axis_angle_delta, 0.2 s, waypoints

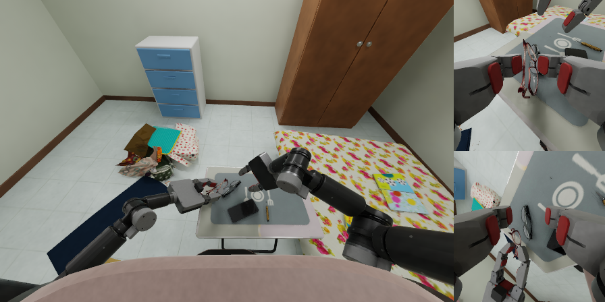R 497 -109 96, 32 26 -91, -77 -49 -41, 79. L 474 43 67, 48 -65 -59, -82 -57 -3, 24. Base. Camera 78 2 829, 65 -1 -76, -1 -100 0

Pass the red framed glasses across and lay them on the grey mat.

right rotation: -0.30 -0.87 -0.40 0.1; gripper: 7.8
left position: 0.0 0.0 0.0; rotation: 0.90 0.16 -0.40 0.1; gripper: 2.3
base: 0.0 -1.0 0.0
